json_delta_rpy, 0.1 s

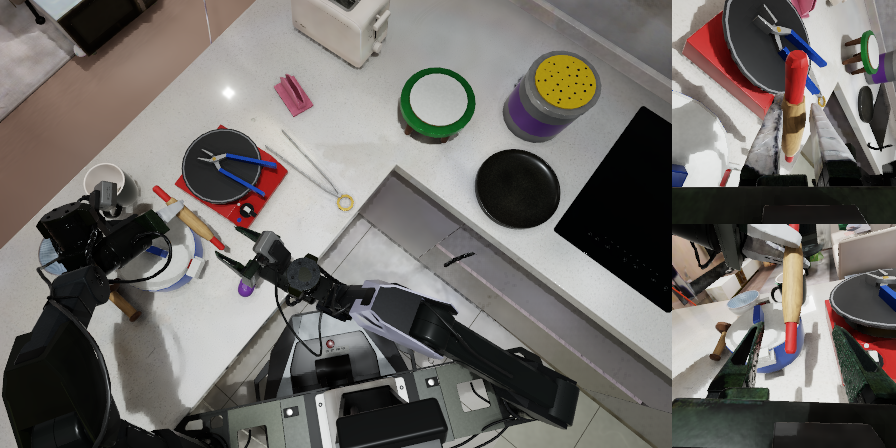R 382 203 158, 63 78 -3, 74 -60 -30, 59. L 460 293 200, 60 -57 -56, -8 -74 66, 24. Camera 206 25 933, 23 -4 -97, -17 -98 0

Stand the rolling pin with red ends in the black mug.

{"right": {"grip": 0.59}, "left": {"position": {"x": 14.6, "y": 16.8, "z": 9.6}, "rotation": {"roll": 3.3, "pitch": -2.8, "yaw": 0.5}, "grip": 0.00}}
